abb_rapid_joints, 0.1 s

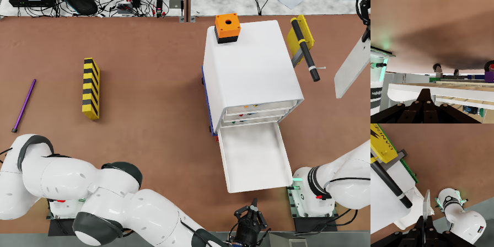R joints 41 -17 -31 -91 -1 57 36, 342 -487 549, -33 4 -94, -37 -92 9, 7. L joints -98 64 -28 -69 98 90 50, -79 -247 114, 86 -40 -32, 41 91 -3, 0. Camera -98 20 1039, 36 0 -93, -1 -100 -1
T_ROB_R: MoveAbsJ [41.4,-16.8,-30.6,-91.3,-1.0,57.1,36.4], vmax, fine, tool0;
T_ROB_R: g_MoveTo 6.5;
T_ROB_L: MoveAbsJ [-98.4,64.3,-28.0,-69.0,97.8,89.8,49.7], vmax, fine, tool0;
T_ROB_L: g_MoveTo 0.0;

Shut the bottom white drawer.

T_ROB_R: MoveAbsJ [42.3,-26.8,-30.5,-109.1,-9.8,76.6,19.4], vmax, fine, tool0;
T_ROB_R: g_MoveTo 0.0;
T_ROB_L: MoveAbsJ [-95.7,61.8,-29.6,-73.0,95.6,91.0,50.1], vmax, fine, tool0;
